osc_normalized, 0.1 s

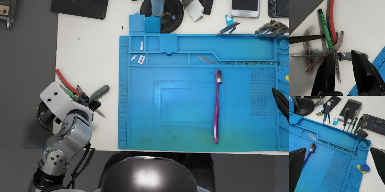R 240 -272 201, 73 34 -60, 40 -92 -4, 82. L 207 188 63, 49 16 -86, 65 -73 24, 21. Camera 154 10 865, 8 3 -100, 4 -100 -3

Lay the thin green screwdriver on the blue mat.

[0.000, 0.000, 0.000, 0.000, 0.000, 0.000, -1.00, -0.006, 0.015, -0.018, -0.025, 0.013, 0.061, 0.49]
